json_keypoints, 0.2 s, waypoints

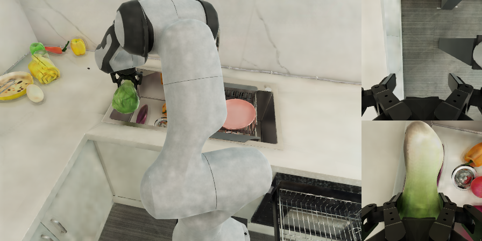R 413 -816 278, 13 -7 -99, -97 -23 -11, 57. L 329 249 542, -1 -1 -100, -100 -2 1, 85. Camera 4 -4 1006, 13 -67 -73, -98 -20 1
{"right": {"points": [396.9, -807.4, 396.3, 449.8, -806.9, 281.9, 375.7, -824.6, 273.3]}, "left": {"points": [330.7, 250.1, 661.9, 276.6, 248.0, 542.6, 381.5, 250.0, 541.2]}}

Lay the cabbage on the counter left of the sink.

{"right": {"points": [429.3, -795.8, 395.4, 462.2, -800.6, 278.6, 426.8, -809.0, 274.7]}}
